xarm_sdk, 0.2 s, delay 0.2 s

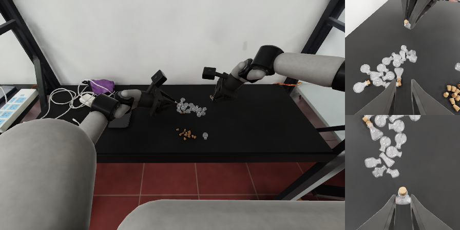R 579 -102 63, 20 38 -90, 96 -25 11, 18. L 536 64 77, 29 -87 -40, -94 -33 1, 19. Base. Camera 64 62 499, 70 1 -72, 1 -100 0
right.set_servo_cartesian([578.5, -102.3, 62.7, 172.8, -24.6, 78.7])
right.set_gripper_position(172)
left.set_servo_cartesian([536.4, 64.5, 77.2, 178.3, -66.2, -69.4])
left.set_gripper_position(176)
base.move(0.0, 0.0, 0.0)

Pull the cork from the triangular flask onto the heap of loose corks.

right.set_servo_cartesian([585.0, -113.4, 61.6, 173.1, -32.7, 77.0])
right.set_gripper_position(116)
left.set_servo_cartesian([550.1, 22.7, 75.2, 178.4, -66.2, -69.4])
left.set_gripper_position(171)
base.move(0.0, 0.2, 0.2)
